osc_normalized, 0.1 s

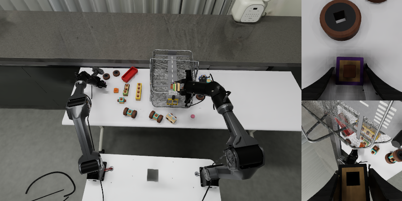R 372 -105 280, 53 62 -57, -70 -6 -71, 31. L 563 386 15, 45 -20 -87, -40 -91 0, 31. Camera -130 -2 938, 52 3 -85, 5 -100 -1

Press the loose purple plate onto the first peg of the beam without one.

[0.000, 0.000, 0.000, 0.000, 0.000, 0.000, 0.64, -0.003, -0.027, 0.061, 0.000, 0.002, 0.007, 0.64]
